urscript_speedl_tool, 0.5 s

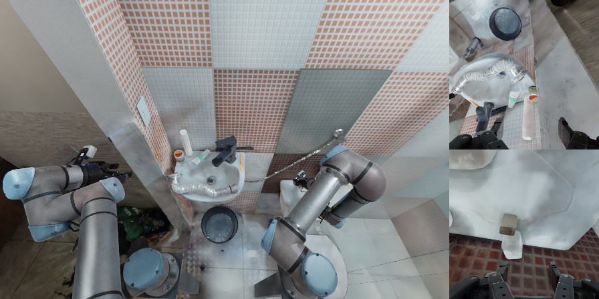R 535 1188 683, -12 75 65, -98 -1 -18, 57. L -410 635 411, 37 71 60, -85 0 53, 75. Camera 940, 0 78 63, 100 0 0

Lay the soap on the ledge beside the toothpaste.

speedl(in_tool([0.034, -0.025, 0.074, 0.01, 0.00, 0.01]), a=5) # right
rq_move(89) # right
speedl(in_tool([0.000, 0.000, 0.000, 0.00, 0.00, 0.00]), a=5) # left
rq_move(37) # left
